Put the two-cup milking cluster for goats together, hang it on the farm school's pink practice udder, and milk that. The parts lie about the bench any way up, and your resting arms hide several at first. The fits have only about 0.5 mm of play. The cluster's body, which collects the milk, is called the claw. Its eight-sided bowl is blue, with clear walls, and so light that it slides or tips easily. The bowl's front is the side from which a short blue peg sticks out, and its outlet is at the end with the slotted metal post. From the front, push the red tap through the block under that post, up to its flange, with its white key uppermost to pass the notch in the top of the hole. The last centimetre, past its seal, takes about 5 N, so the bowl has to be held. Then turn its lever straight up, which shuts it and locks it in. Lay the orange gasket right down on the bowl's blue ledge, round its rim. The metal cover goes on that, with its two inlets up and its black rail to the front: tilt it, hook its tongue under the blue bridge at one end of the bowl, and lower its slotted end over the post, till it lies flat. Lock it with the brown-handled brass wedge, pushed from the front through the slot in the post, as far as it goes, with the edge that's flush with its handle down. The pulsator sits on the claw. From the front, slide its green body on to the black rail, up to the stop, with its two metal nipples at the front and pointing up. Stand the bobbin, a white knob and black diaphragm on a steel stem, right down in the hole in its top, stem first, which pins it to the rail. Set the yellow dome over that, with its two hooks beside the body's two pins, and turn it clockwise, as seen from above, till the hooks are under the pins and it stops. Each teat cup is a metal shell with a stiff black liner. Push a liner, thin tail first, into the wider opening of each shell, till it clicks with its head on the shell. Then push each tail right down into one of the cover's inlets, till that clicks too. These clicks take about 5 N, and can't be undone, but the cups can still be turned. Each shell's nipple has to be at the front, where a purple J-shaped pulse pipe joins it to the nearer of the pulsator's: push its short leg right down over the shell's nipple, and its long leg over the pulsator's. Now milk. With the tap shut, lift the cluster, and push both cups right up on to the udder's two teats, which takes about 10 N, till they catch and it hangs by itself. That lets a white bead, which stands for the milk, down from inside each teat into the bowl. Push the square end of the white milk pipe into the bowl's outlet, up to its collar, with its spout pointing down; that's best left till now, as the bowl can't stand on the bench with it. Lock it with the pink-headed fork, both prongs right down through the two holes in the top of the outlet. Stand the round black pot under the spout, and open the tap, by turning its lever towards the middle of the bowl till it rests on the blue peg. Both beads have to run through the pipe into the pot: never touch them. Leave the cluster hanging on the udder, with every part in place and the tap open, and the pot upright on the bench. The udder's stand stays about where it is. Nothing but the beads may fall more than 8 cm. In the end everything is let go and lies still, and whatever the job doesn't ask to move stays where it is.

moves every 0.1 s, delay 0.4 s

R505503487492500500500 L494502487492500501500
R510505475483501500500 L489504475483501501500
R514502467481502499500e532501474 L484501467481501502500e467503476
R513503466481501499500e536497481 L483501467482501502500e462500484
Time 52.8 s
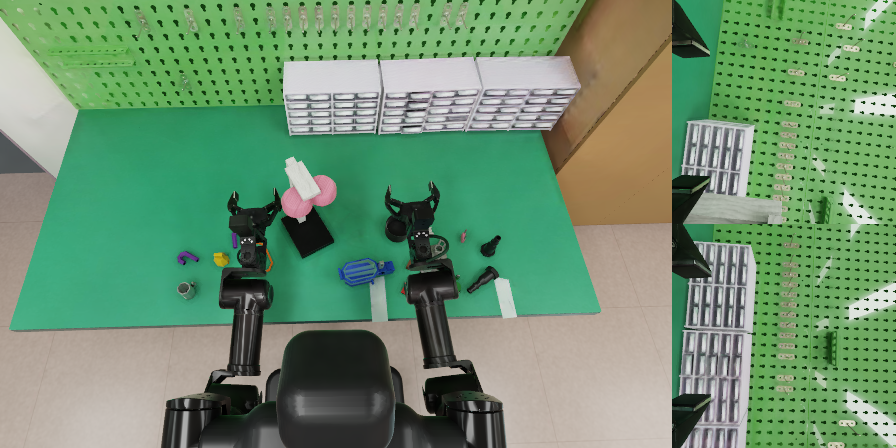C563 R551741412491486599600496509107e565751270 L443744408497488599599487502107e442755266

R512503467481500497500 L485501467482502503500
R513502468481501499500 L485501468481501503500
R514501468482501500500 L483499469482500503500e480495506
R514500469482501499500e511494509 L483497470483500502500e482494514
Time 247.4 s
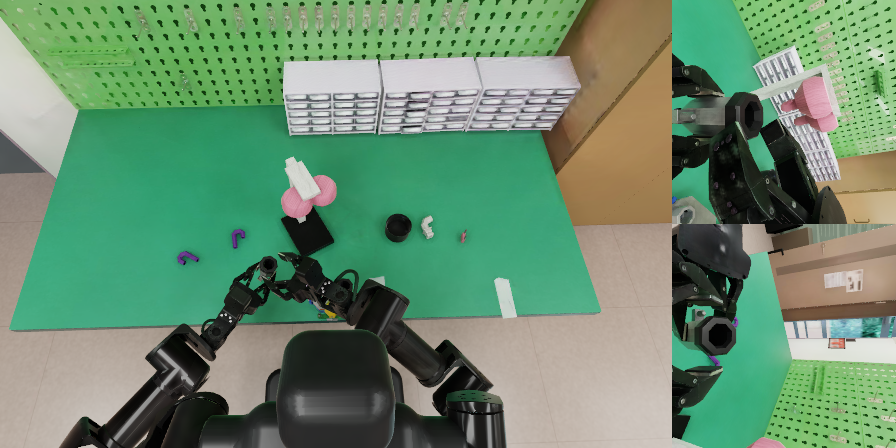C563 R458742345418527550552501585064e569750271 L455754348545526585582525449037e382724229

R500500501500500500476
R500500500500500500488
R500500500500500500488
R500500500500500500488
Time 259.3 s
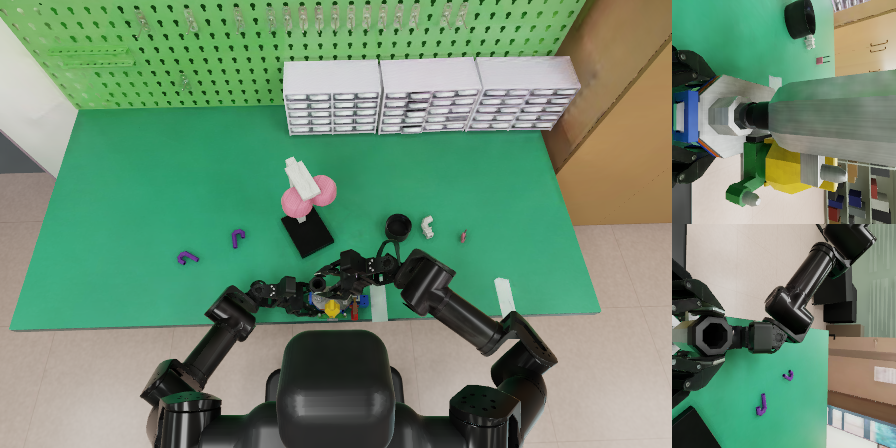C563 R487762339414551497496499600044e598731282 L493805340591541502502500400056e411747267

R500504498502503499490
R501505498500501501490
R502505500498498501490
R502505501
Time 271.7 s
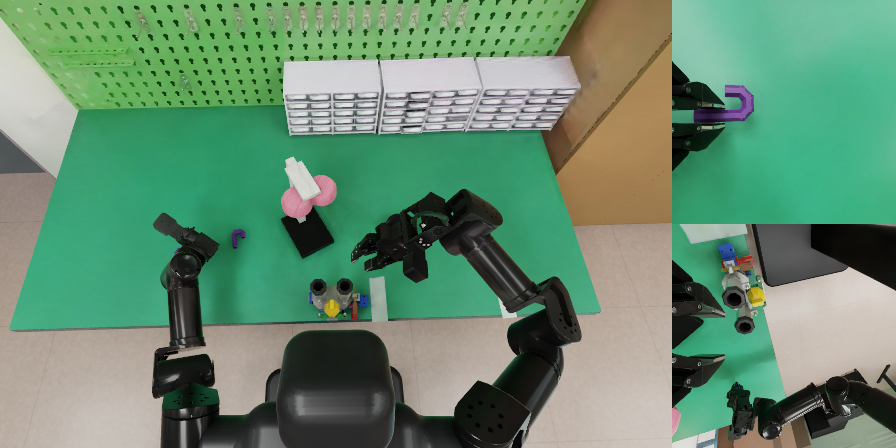C563 R513730342432570479427436523039e603710296 L386797377458587526551498586014e416744279

L518491490503510497490
L518492490504510497490
L526488488505514495490
L518491489504510497490
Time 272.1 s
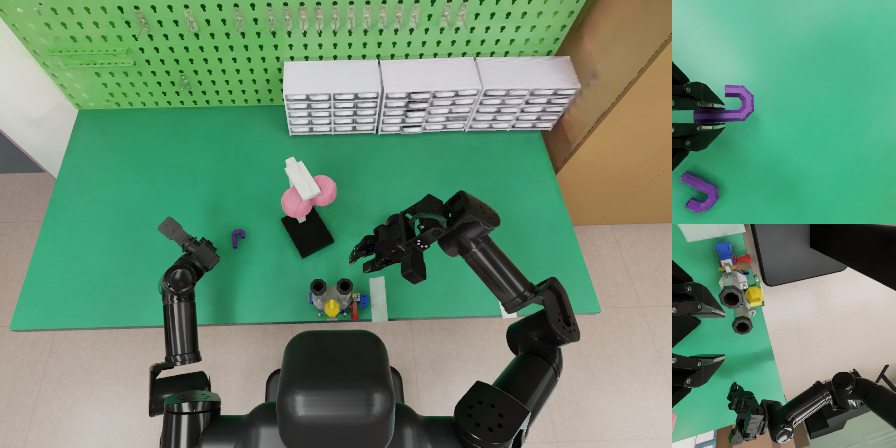C563 R513731342432570479427436523039e602711296 L396791374469587539565489575014e415747270

L518491490504510497490
L527488488505514495490
L519491490504511497490
L517491489504510497490
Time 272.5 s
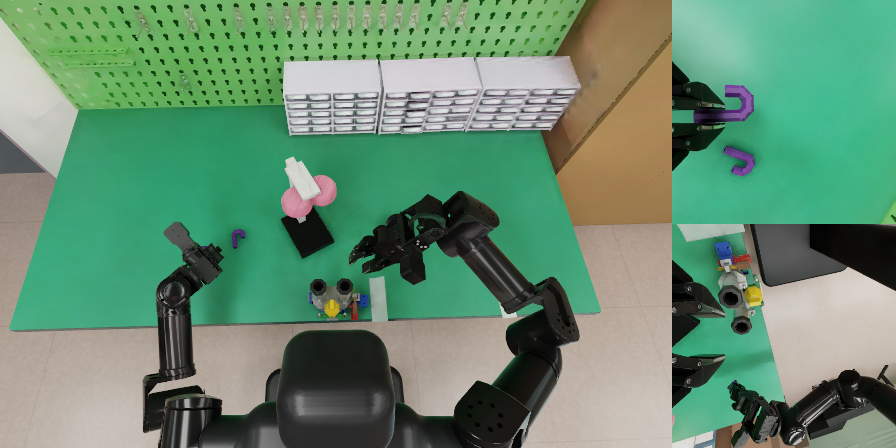C563 R512731341432570479427436523039e602711296 L405787370482585549576480562014e412749263

L526488488505514495490
L519491490503510497490
L518491490503510497490
L526487488505514496490
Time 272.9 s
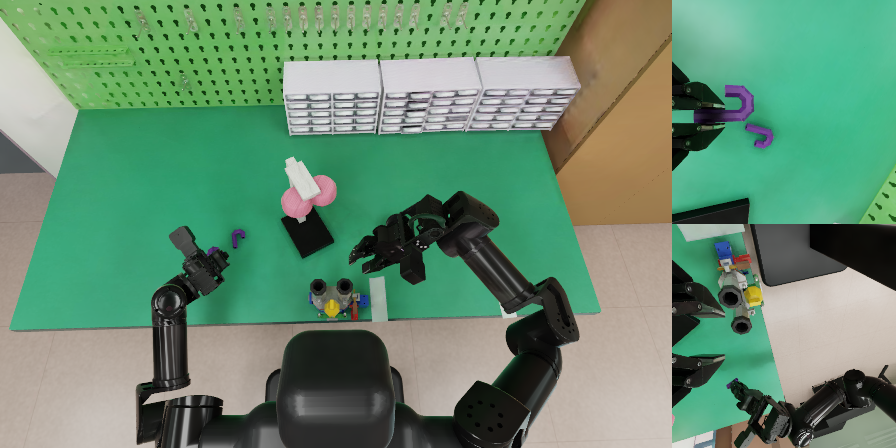C563 R512731341432570479427436523039e602711296 L414782367496583556583472548014e410749258

L518491490504510497490
L519491490504510497490
L526487488505514495490
L519490491504511497490
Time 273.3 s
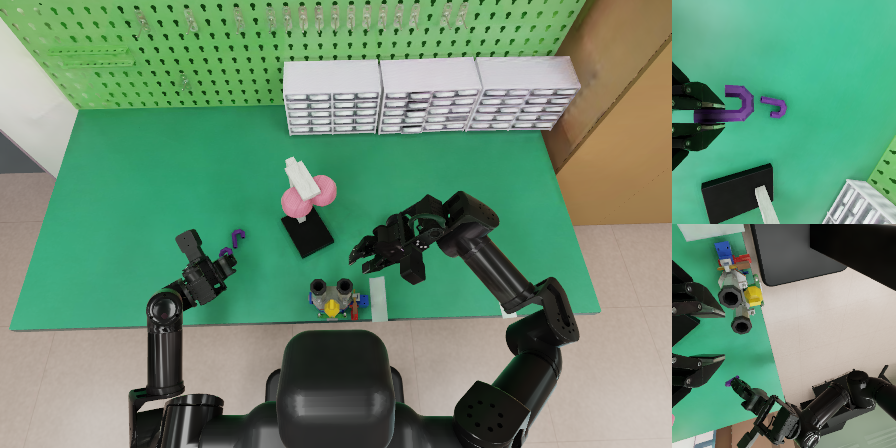C563 R512731341432570479427436523039e602711296 L425778363511579561588464530013e407748254

L518491491504510497490
L526488488505514495490
L519491491504510497490
L518491491504510498490
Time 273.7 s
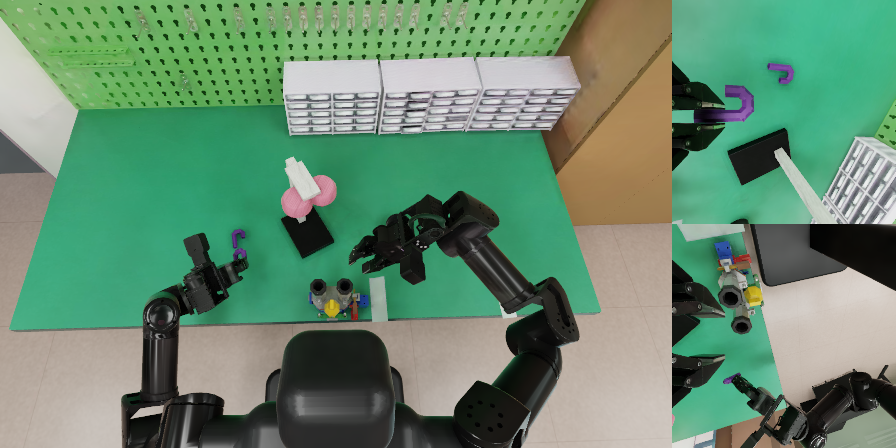C563 R512731341432570479427436523039e602711296 L434773359527573563590457512013e405747251

L526487488505514496490
L519491491504510497490e488492497
L519491491504510497490e487492497
L526489487505514496490
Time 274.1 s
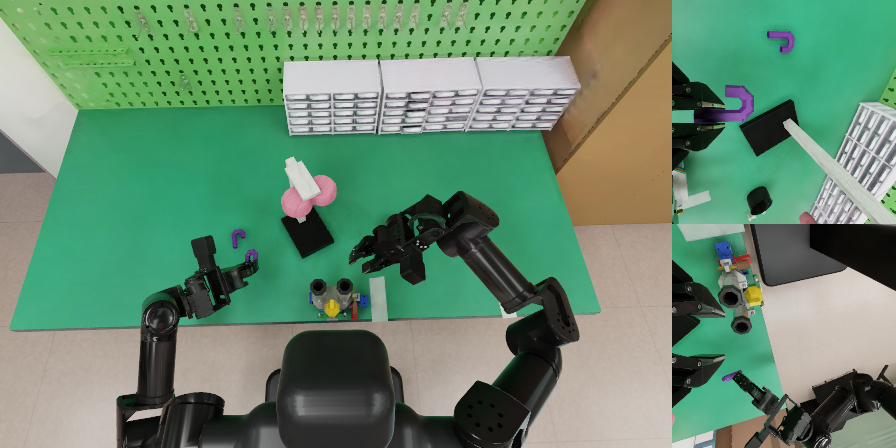C563 R512731341432570479427436523039e602711296 L443769356541567562587452494013e403746249

L520491490504511497490
L521491491504511497490
L527487489505514496490
L521489491504510497490e492493504
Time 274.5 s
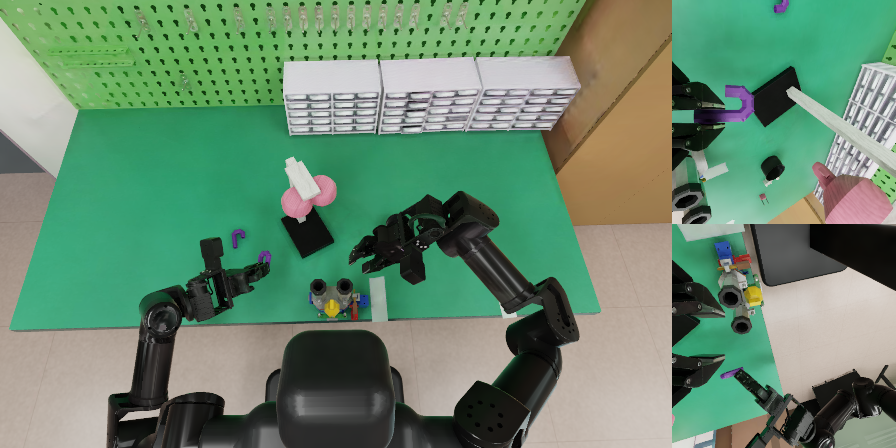C563 R512731341432570479427436523039e602711296 L453764352555560558582448476013e399743249

L520490491504510497490e491493504
L527488488505515495490
L521490491504511497490
L521489492505510497490
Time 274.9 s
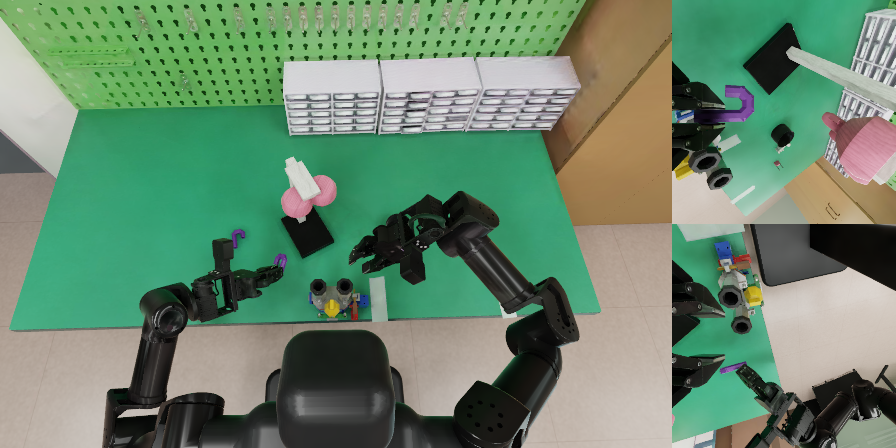C563 R512731341432570479427436523039e602711296 L463759348568553551573445459013e398742250

L527486489506514495490
L521489491504511496490
L520489492505510497490
L527486490506514495490
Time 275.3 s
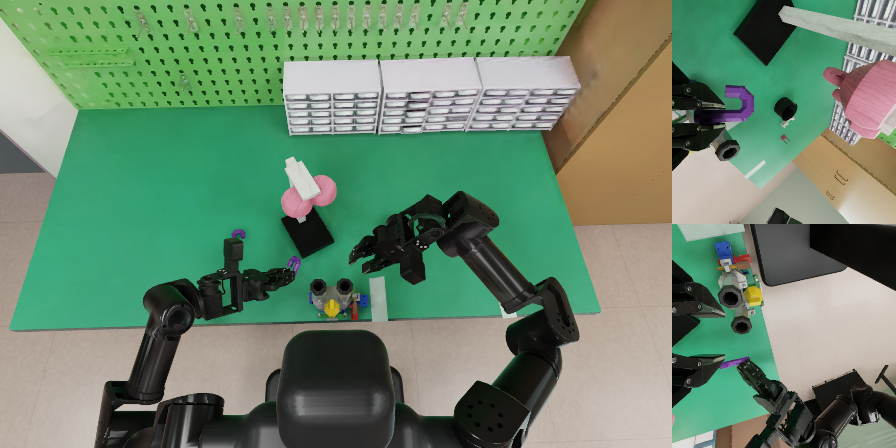C563 R512731341432570479427436523039e602711296 L472755344579546541562444445013e395740252

L522489491504511497490
L519490493504510497490
L521489492505511496490
L521490492505510496490
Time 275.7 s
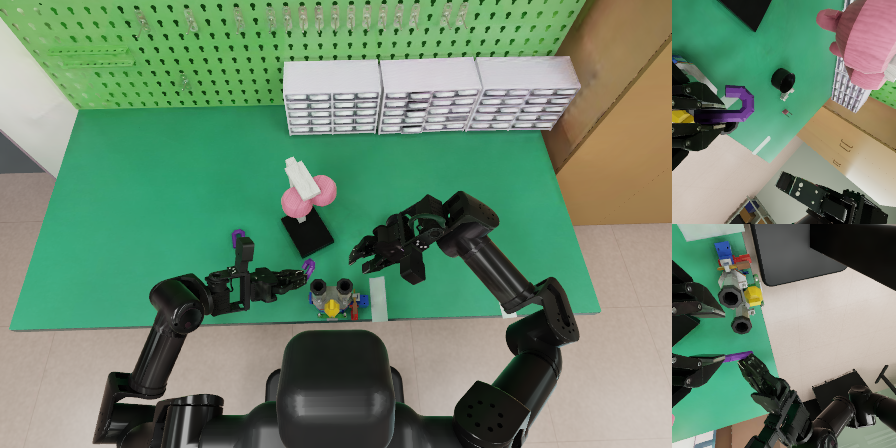C563 R512731341432570479427436523039e602711296 L481750340588538529547445431013e395739255

L512494496503506498490
L510495497502505499490
L511494497502505498490
L511494496502505498490
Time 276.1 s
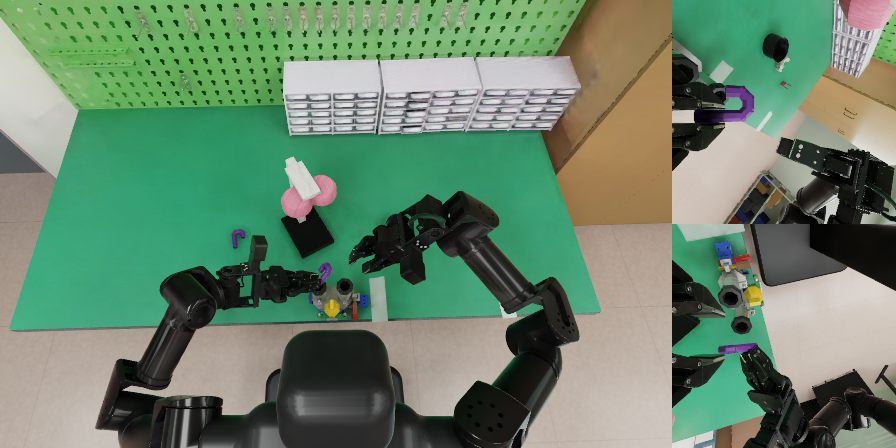C563 R512731341432570479427436523039e602711296 L490746336593532517532448421013e395739261

L509495497502504498490
L508495498502504499490
L507496498501504499490
L507496499502503499490
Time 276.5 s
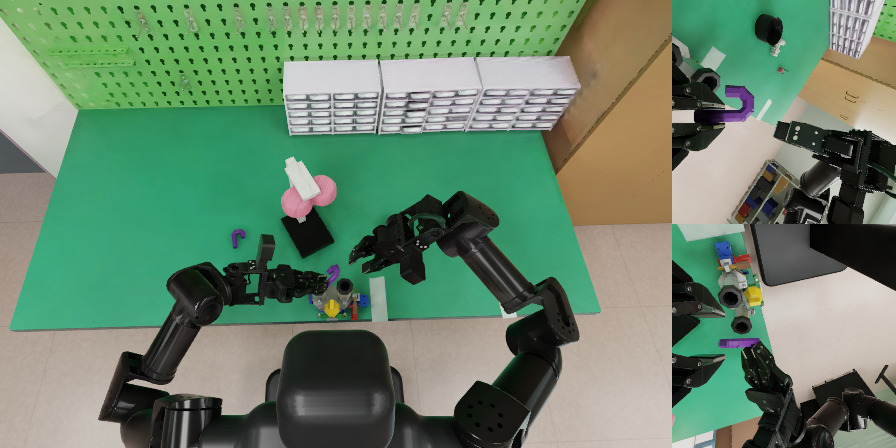C563 R512731341432570479427436523039e602711296 L494744334595529510525449417013e396738264

L507497499502503499490
L506497498501503499490
L503498500
hold
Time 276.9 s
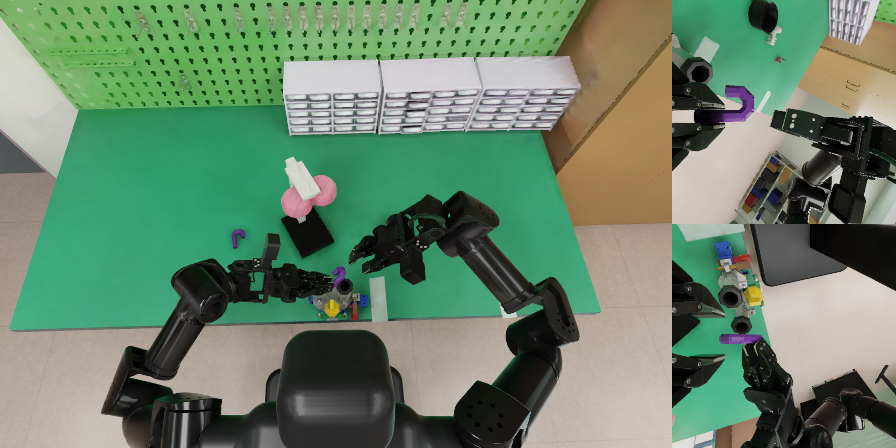C563 R512731341432570479427436523039e602711296 L497742333596527506519451415013e397738266

hold
hold
R495506499
R491510498
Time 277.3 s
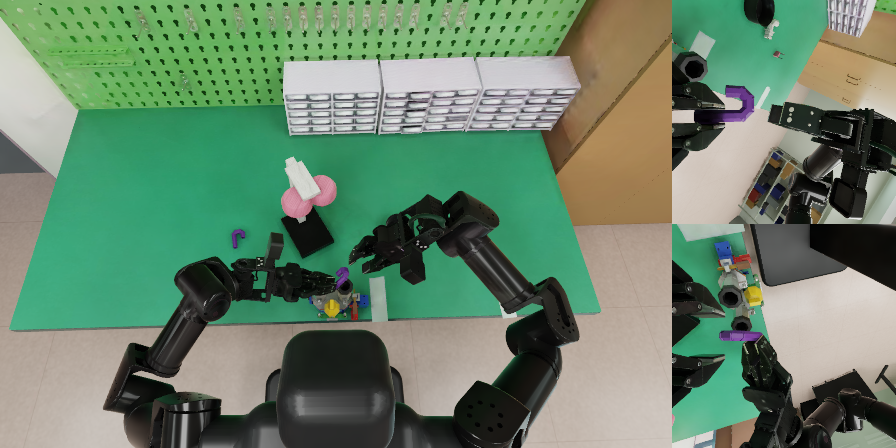C563 R512731341432570479427436523039e602711296 L499741333596526503516451414013e398738267

R490511496
R492510497
R493508497
R494507497
R494506497
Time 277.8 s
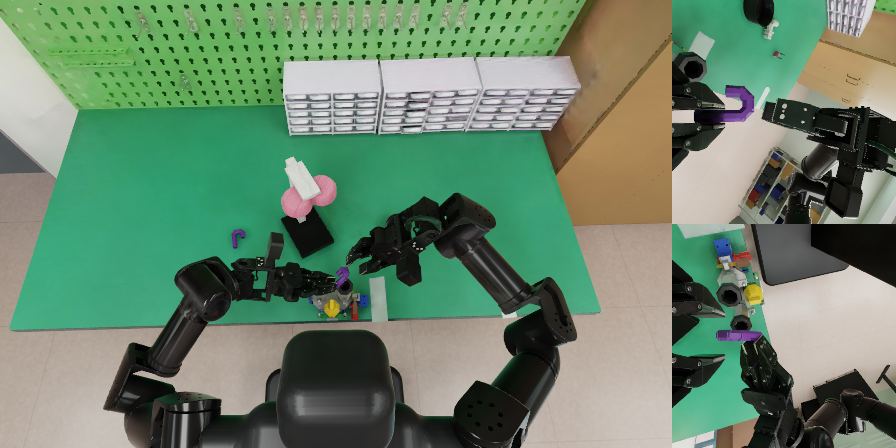C563 R510733341432570479427436523039e601712296 L499741333596526503516452414013e398738268

R495506498
R495506498
R496505498
R498503499499499500466
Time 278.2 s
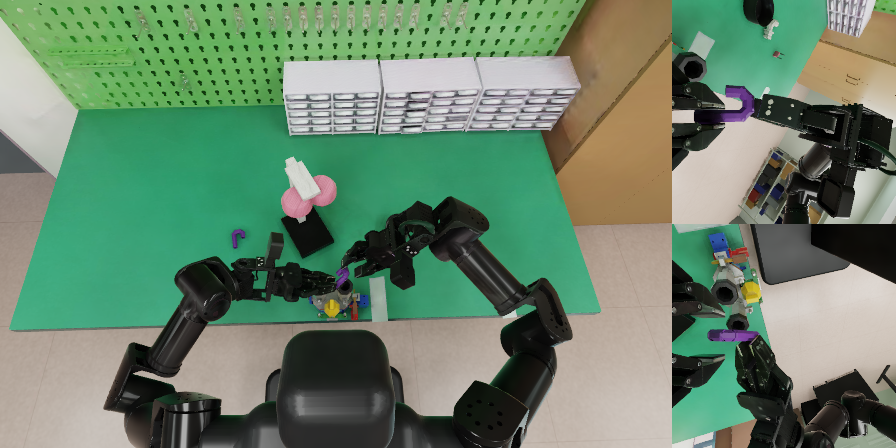C563 R507736340432570479427436523039e600714296 L499741333596526503516452414013e398738268

R499501499499499500466
R500501500500500500477
R500500500500500500492
R500500500500500500492
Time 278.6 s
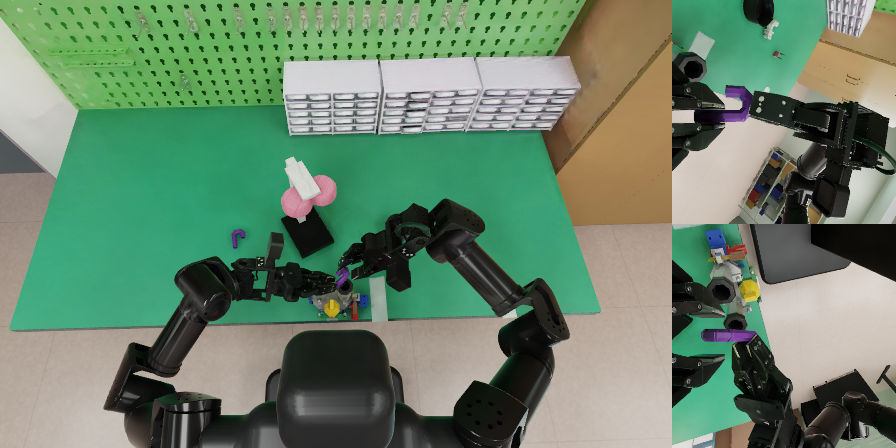C563 R506738340432570479427436523034e599715297 L499741333596526503516452414013e398738268

R500500500500500500492
hold
hold
hold
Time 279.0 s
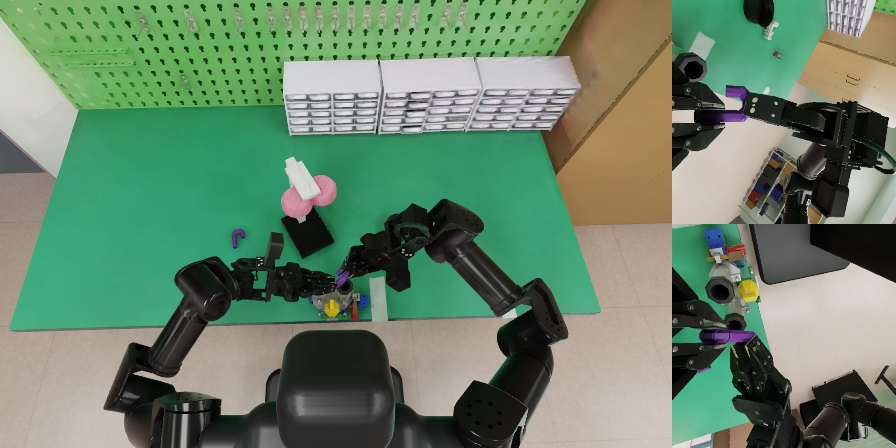C563 R505738340432570478427436523014e599715297 L499741333596526503516452414013e398738268

hold
L500500500500500499515
L500500500500500499515
L500501500500499500513
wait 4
L485496499
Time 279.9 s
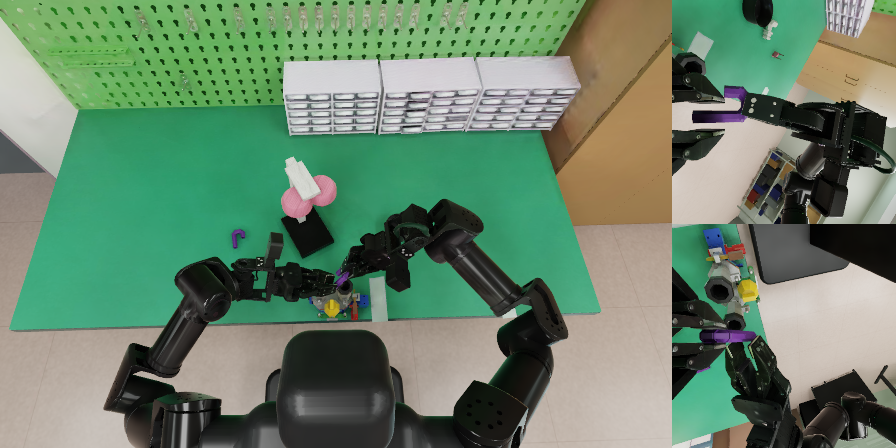C563 R505738340432570478427436523014e599715297 L499741333597526504516452414027e398738267

L471492499
L472494502
L472496503502498500500
L467496503504496499500
L462498505505494499500
R493505490501499495490 L466510506507495500518
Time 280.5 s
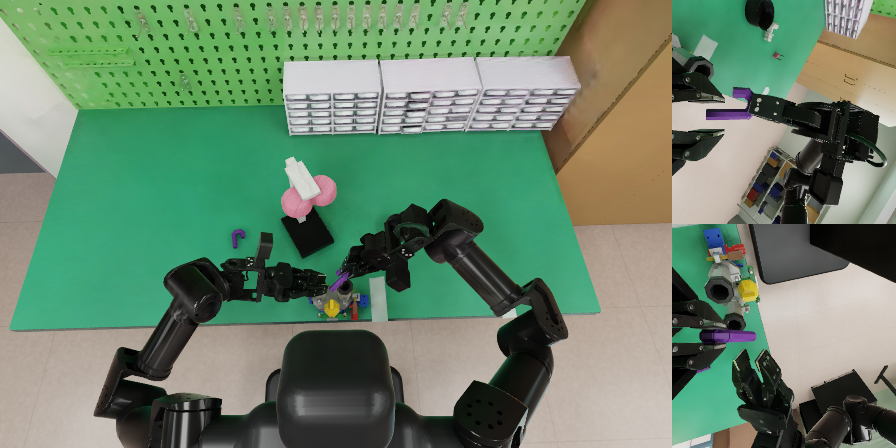C563 R505738340432570478427436523014e599715297 L492739332597526504516451414028e394736264

R486511479502498490490 L469522508508495502518
R481513472502496488490 L472526507507495502512
R482513474503496488490 L481531506507498503521
R482511476503496489490 L491538504507500504519
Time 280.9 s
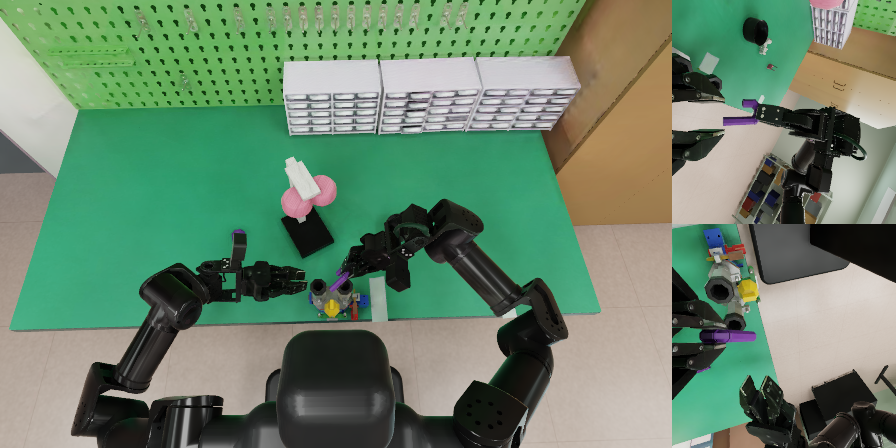C563 R505739339433571478426437523014e599715297 L480737334597523510519458412030e387732257

R483511476503496489490 L497539503507501504513
R488507484502497493490 L499526501504501502500
R490507486503498493490 L502525500503502502516
R491511488505498490490 L504532501506504504515
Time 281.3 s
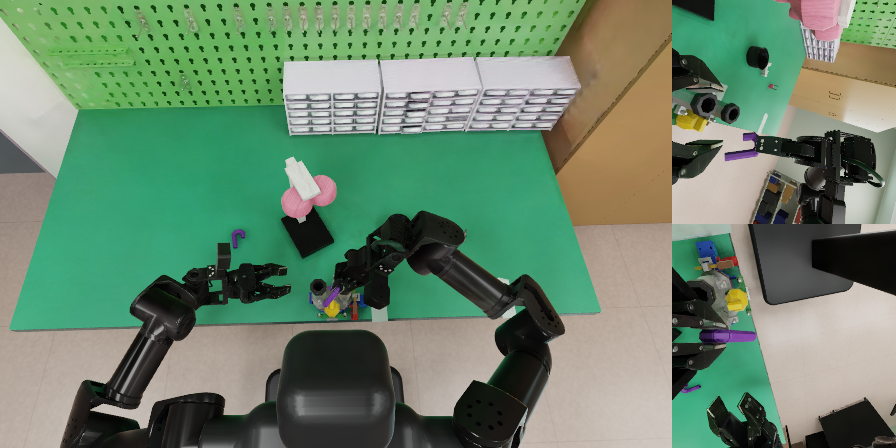C563 R499744330446582480416449518014e597715298 L470747337595525518525470408055e385731249

R486512482505496490490 L507538501506504504511
R490508488503498494490 L505524501503502503500
R492508490504498494490e493493509 L507523500503503503500
R493511492506498491490e491490511 L509529502505505504500
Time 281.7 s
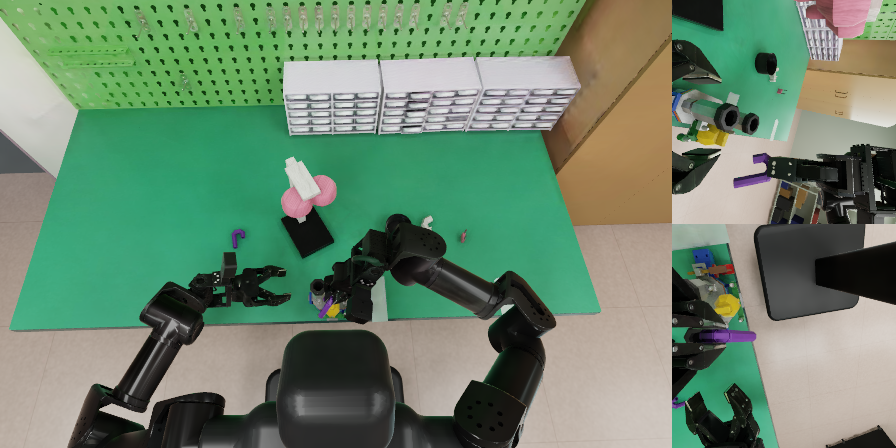C563 R495748325458589483409460514014e594716300 L470760338594528517523479405071e388733248

R491511489508497490490 L512536501504506503500
R493506492505498494490 L508523501503503502500
R494507493505497495490 L509522502503503502500
R496510497507498492490e490488512 L512528503504505503500
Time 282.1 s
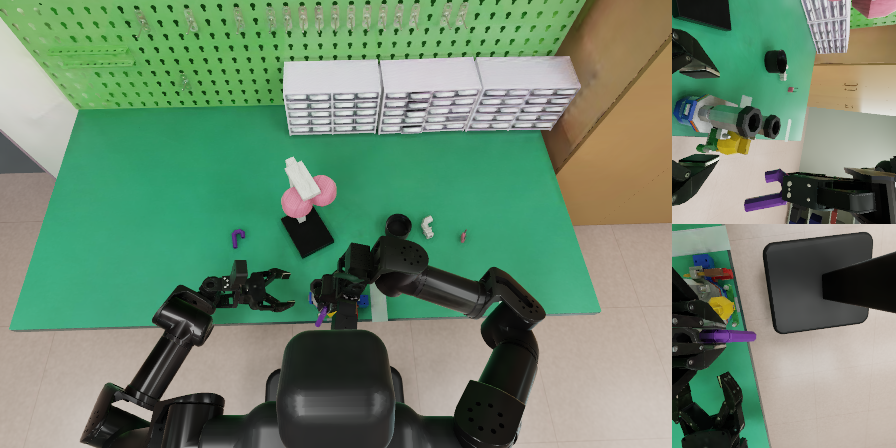C563 R492753321469594488405470510014e590715303 L472771338594532514520487403078e392737250

R494512493508498491490e486485514 L515534502503506503500
R496506498507498494490 L510522502502504502500
R497506499506497495490 L510521502502504502500
R498508503507499495490 L510524502503504503500
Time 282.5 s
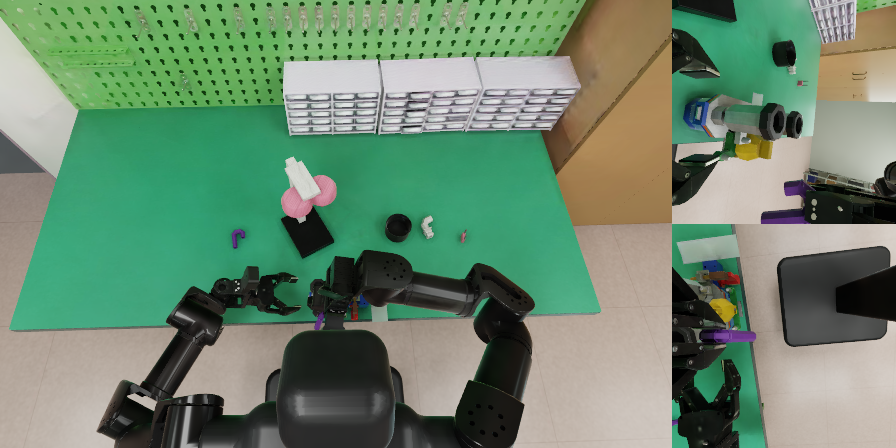C563 R490757319479598497402480506014e586714306 L476783339593535510514493401078e397741254

R497509500506499495490e490487510 L511524501502504503500
R498507499505498495490e491483511 L509519502502504502500
R499504502505498496490 L507515503502503502500
R499502501503499498490 L504508502
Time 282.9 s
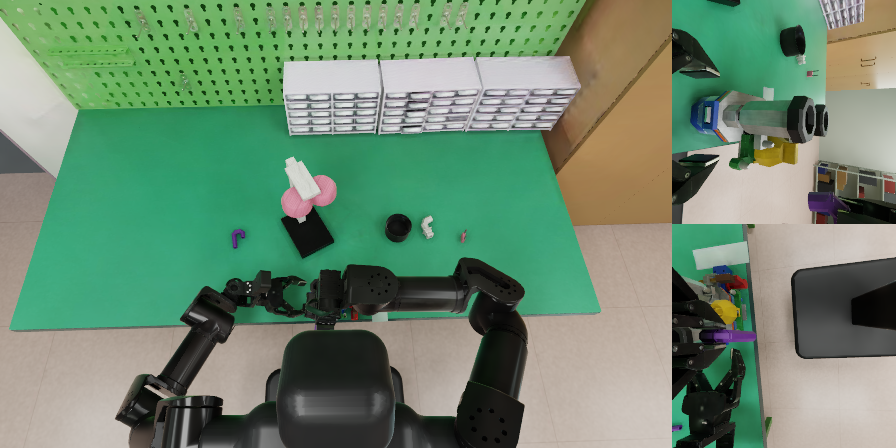C563 R489760319488599507401488503014e582710310 L481793339592538506507497400078e403744259

R500505502504499498490 L501502501
R500507504505499497490e493487507
R499507503505499496490e492485508
R500504506505498496490
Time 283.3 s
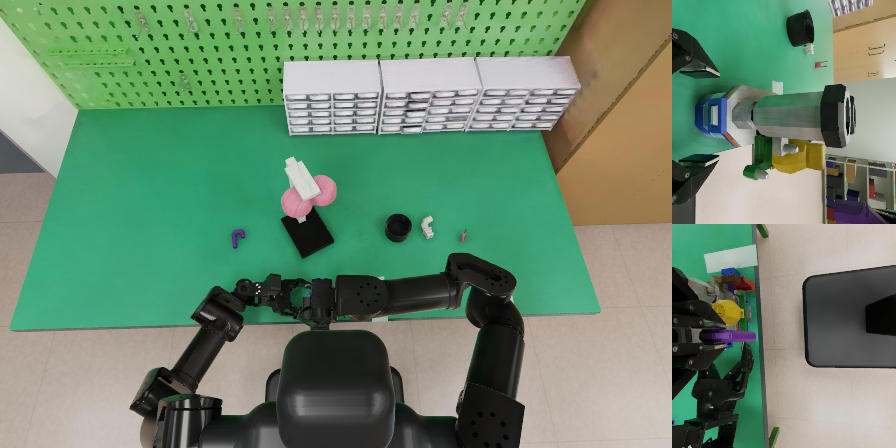C563 R489763319493599514400493501014e578706313 L484801339591541502503499400078e408746263

R500505505505498497490
R500506505505499497490
R500506503504500497490e492490505
R500504501e495490505
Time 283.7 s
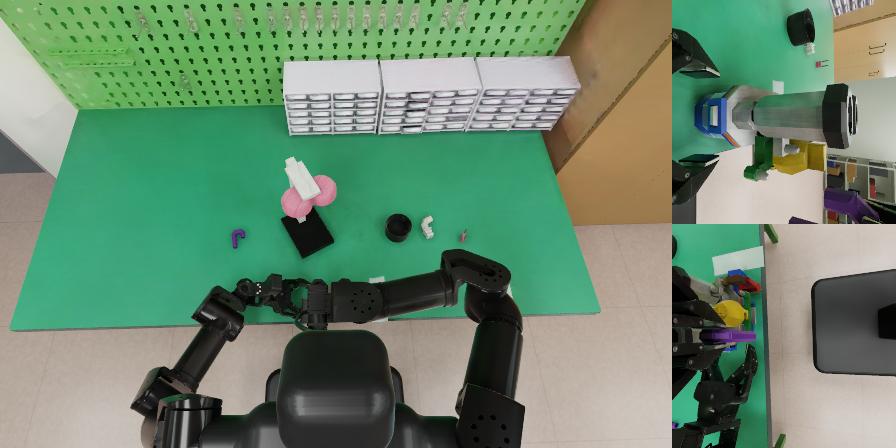C563 R489765321497598520400497500014e576703314 L484801339591541502503499400078e408746263

hold
hold
hold
hold
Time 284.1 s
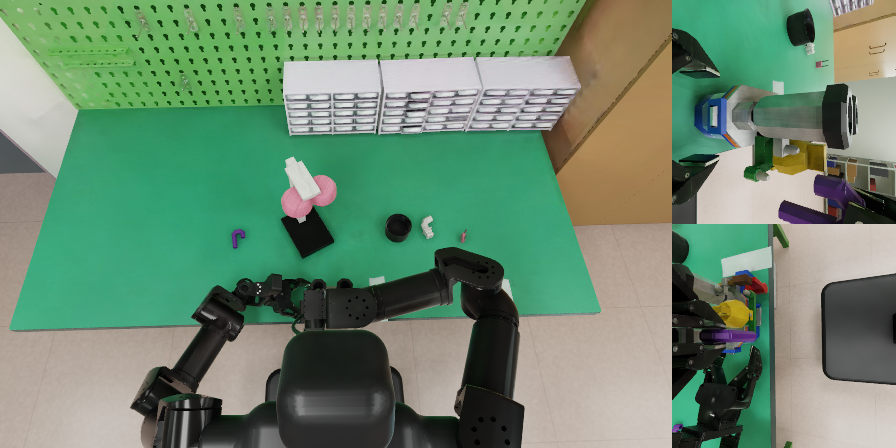C563 R489767323500597526400500499014e574702316 L484801339591541502503500400078e408746263

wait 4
R500501504 L507503500
R500502507 L513506500
R500503509500500500490 L516506500
R500502507 L512504500501499500500
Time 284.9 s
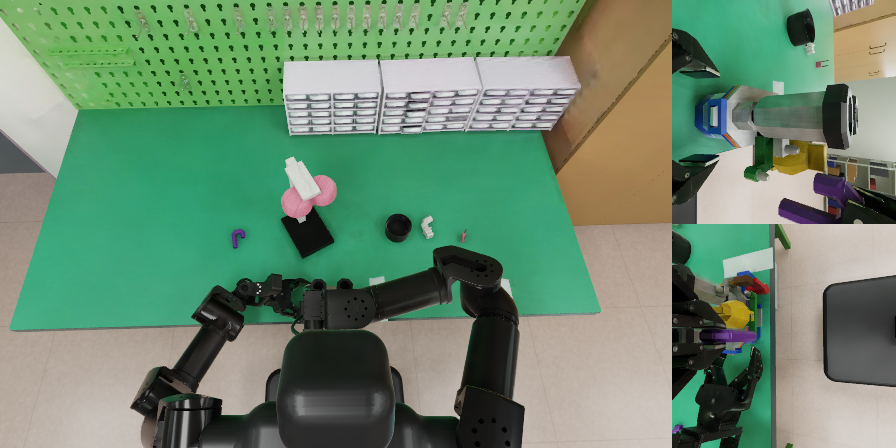C563 R489767323500596527400501499014e573700316 L484801339591541502503500400078e408747263

R500502507e500492502 L510503500
R500502507e500491502 L509503498
R501501508501500500490 L509503498
R501501507 L508503499
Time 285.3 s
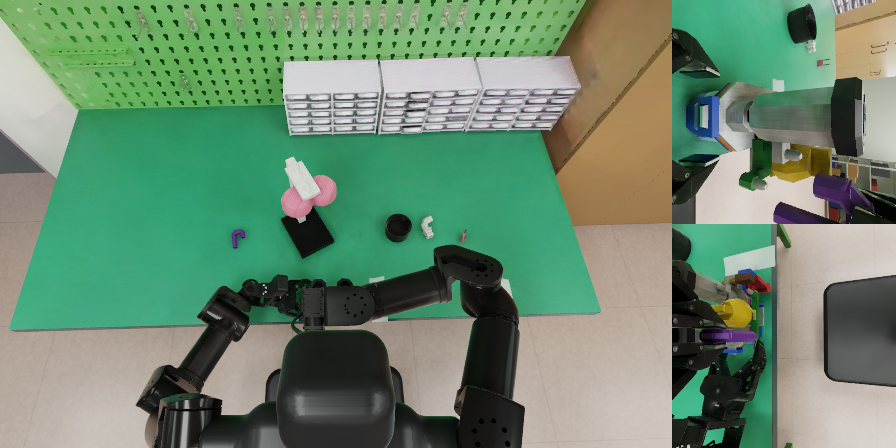C563 R488768325500596526400501498014e573700316 L488803340591542503503500400078e410747264

R501502506 L508503500
R502502506 L506502500
R502501504 L504500500499500499465
R501500502 L502499500500500499465
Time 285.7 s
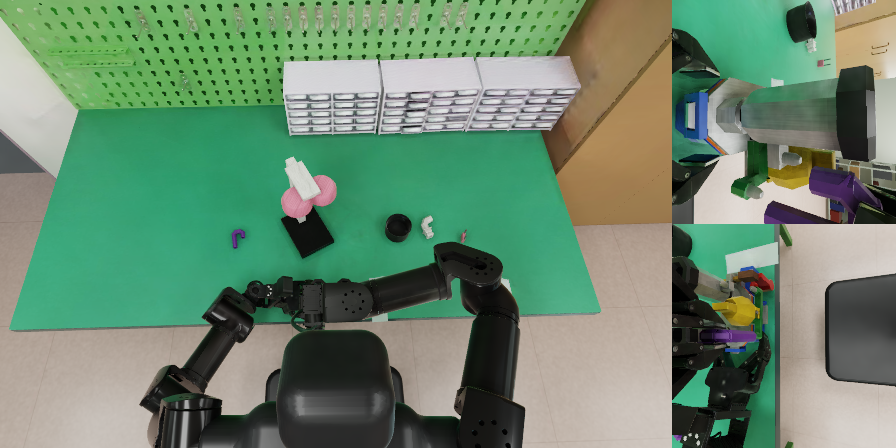C563 R488769327499596526400500498014e573698317 L491804340591542504504501400078e412748264

R501500502 L501499500500500500475
R502500502 L501499500500500500488
R501500501 L501499500500500499488
L501500500500500499488
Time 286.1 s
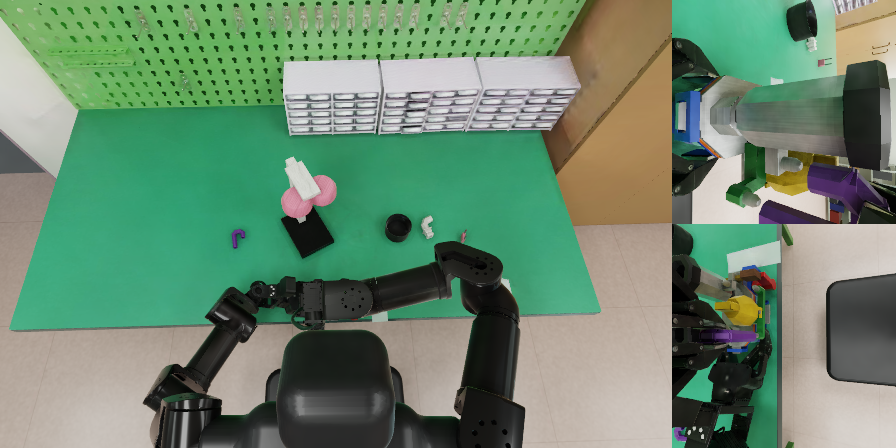C563 R488769328499596526400500497014e573698317 L493805340591542504504500400062e413749264

hold
hold
hold
hold
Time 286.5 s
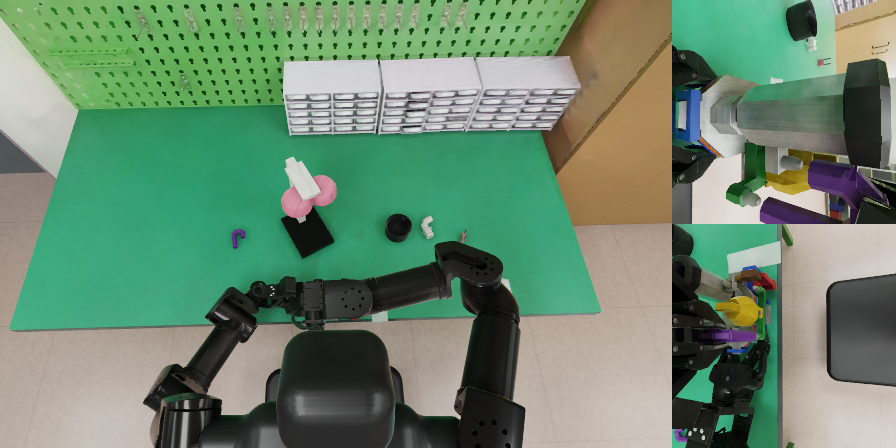C563 R488769328499596526400500498014e573698317 L493805340591541504504501400056e413749265

R501501501500501500490
R501501502499503500490
R501502502
R500504501
R500505500
R499506499
R499506498
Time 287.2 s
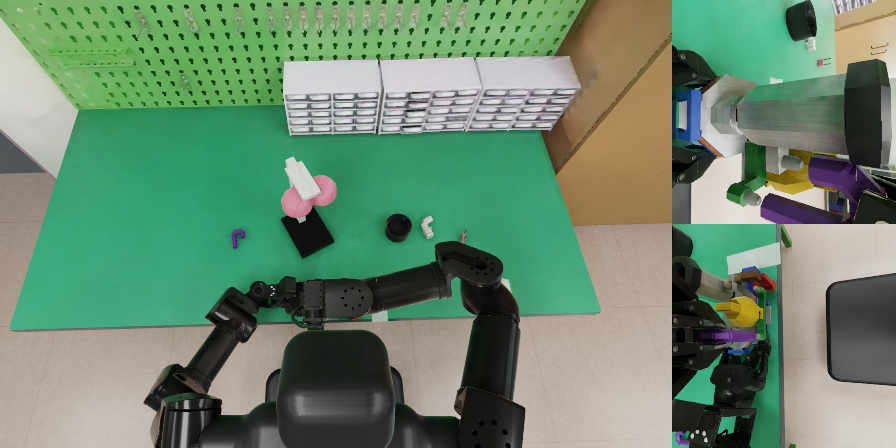C563 R489769329500597526400500500014e573698317 L493805340591541504504500400056e414749265

R499506498
R499504498
R499503499
R499502499
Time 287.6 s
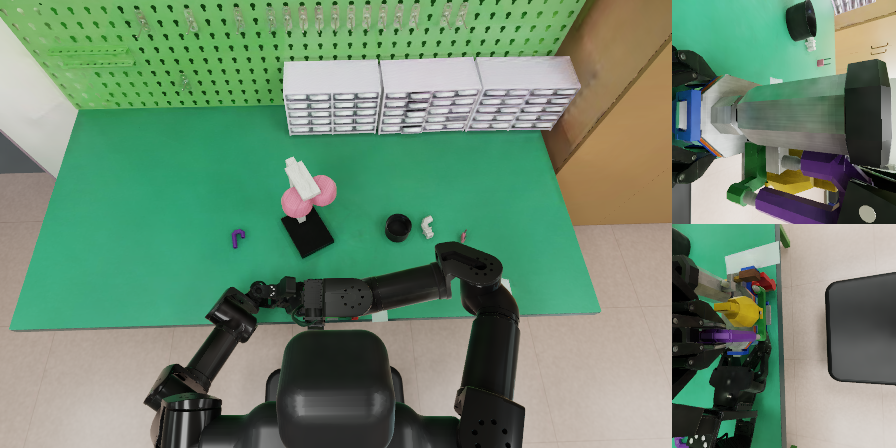C563 R489771329500597526400500501014e573699317 L493805340591541504504500400056e414749265

R499502499
hold
hold
hold
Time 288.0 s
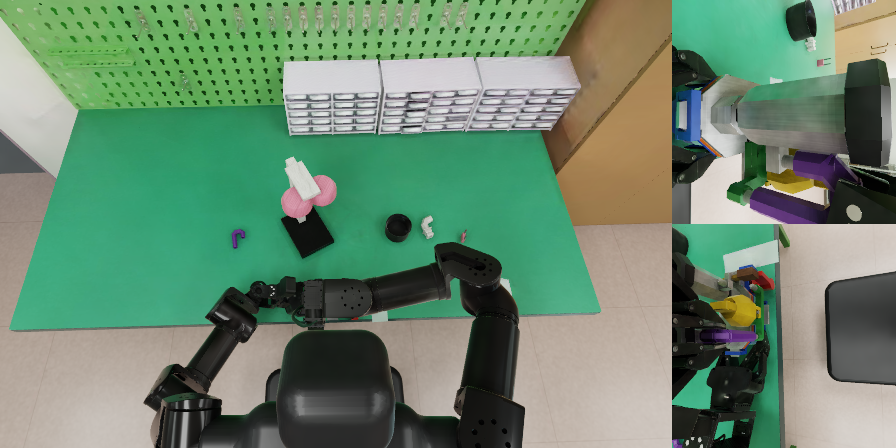C563 R489772329500597526400500501014e573699317 L493805340591541504504500400056e414749265

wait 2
R500502500
R500505500
R500506499
R500506499
R500504500
R500502500
R501502500
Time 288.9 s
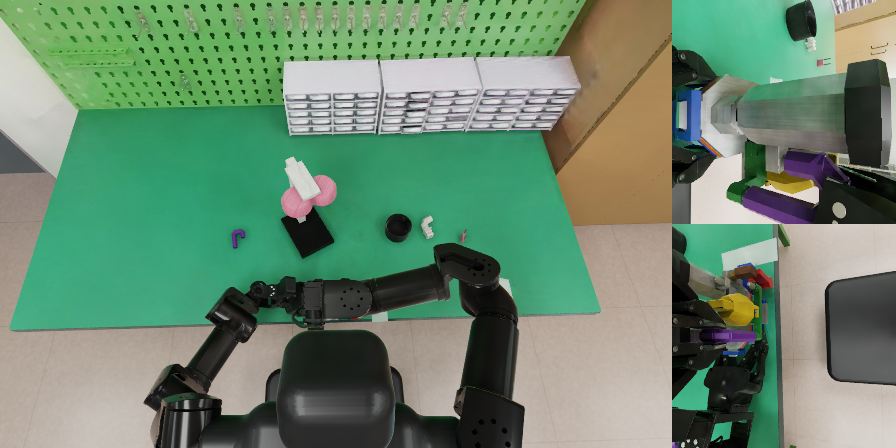C563 R489773329500597526400500501014e573700316 L493805340591541504504500400056e414749265

R501502500
R501502500
R501502500
R501502500
R501502500
R501502500
R501502500
R501502500
R501502500
R501502500
R501502500500500500514 L500500500500500500517
R501502500500500500514 L500500500500500500517
R501502499500500500512 L500500500500500500514
hold
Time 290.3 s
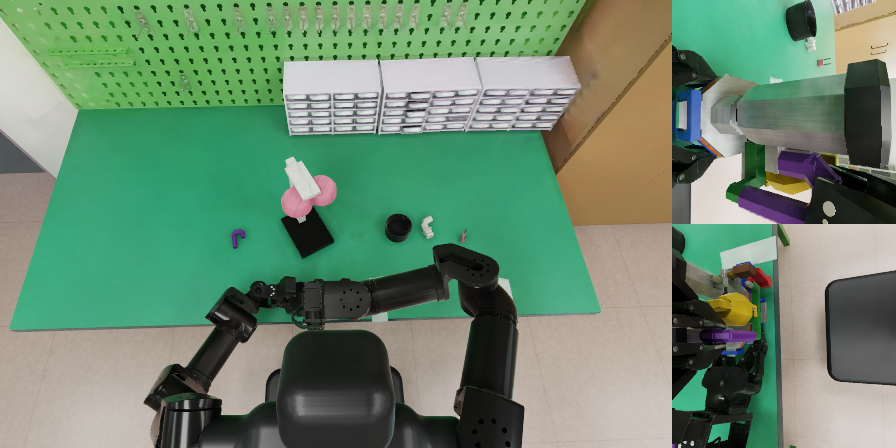C563 R488774329500597526400500500014e572700316 L493805340591541504504500400056e414749265

hold
hold
hold
L486493500
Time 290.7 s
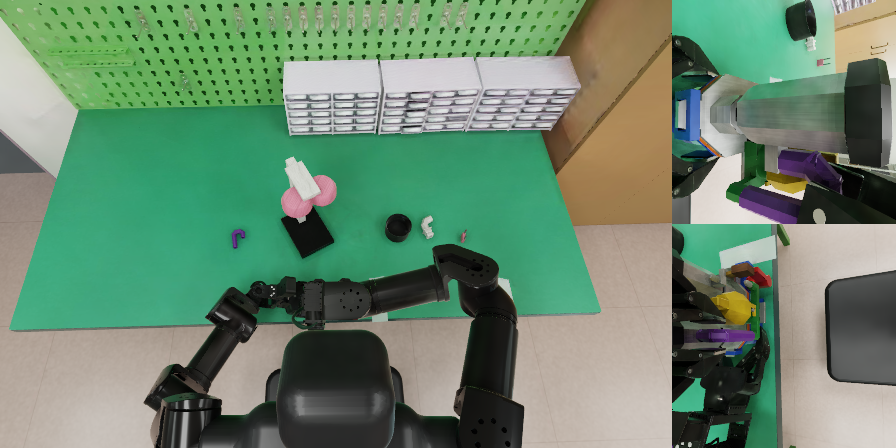C563 R488774329500597526400500500026e572700316 L493805340591541503504500400071e413749264

L472487500
L471491500
R500485496 L475494500500493501500
R500471493 L475493500500488500500
R498471495 L477496497500490500500
R502470500498504501500 L481498498501489500500
